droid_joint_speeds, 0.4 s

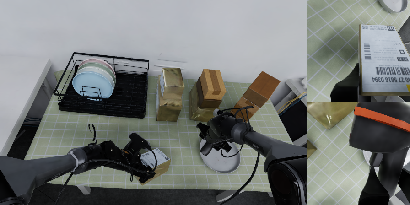R joints 4 92 -45 -21 39 70, 290 -332 108, 20 -20 -96, -78 -63 -3, 41. L joints -47 104 -53 -61 22 50, 211 -58 102, 4 -58 -82, -77 -54 34, 76. Camera 0 4 765, 60 -16 -79, -12 -99 11

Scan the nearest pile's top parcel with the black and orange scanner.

[0.17, -0.12, 0.07, -0.23, -0.12, -0.34, 1.00, 0.00, 0.00, 0.00, 0.00, 0.00, 0.00, 0.64]
